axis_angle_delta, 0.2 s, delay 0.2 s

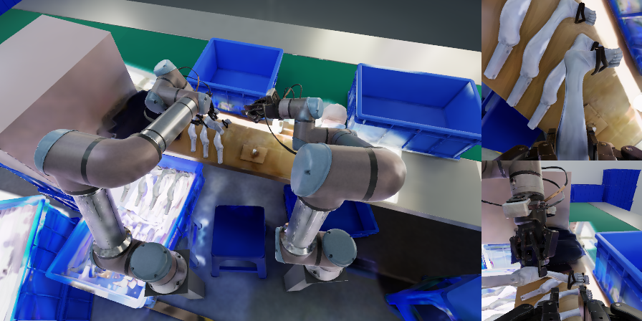R 570 -45 274, 44 78 -44, 88 -48 3, 24. L 586 119 194, -11 -45 -89, 50 -80 34, 36. Camera -180 22 1066, 53 -3 -85, -7 -100 -1

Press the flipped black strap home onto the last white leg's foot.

right position: -1.3 -3.1 1.2; gripper: 2.4
left position: -0.2 -1.4 -1.4; rotation: 0.35 -0.78 -0.53 7.1; gripper: 2.0
